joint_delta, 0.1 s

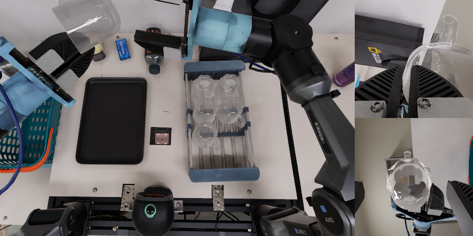R joints 15 98 -89 93 61 -2, 370 47 543, 21 98 1, -7 2 -100, 92. L joints 4 61 -49 -94 45 -1, 335 145 512, 77 -64 -5, 14 9 99, 7. Camera 108 -28 832, 28 1 -96, 1 -100 -1

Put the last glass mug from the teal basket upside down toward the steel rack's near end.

R531520466483461525501 L500500500500500500493
